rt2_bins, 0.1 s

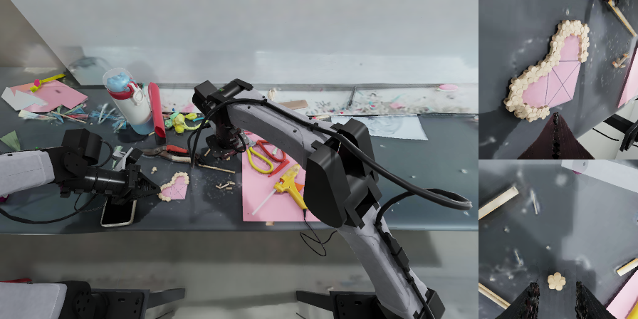R 388 38 26, 12 7 -99, 49 -87 0, 27. L 267 223 43, 14 -68 -72, 15 -70 70, 0. Camera 57 -4 562, 51 1 -86, 1 -100 -1

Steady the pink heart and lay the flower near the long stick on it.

0 128 128 125 128 129 128 185 128 128 128 128 128 128 255
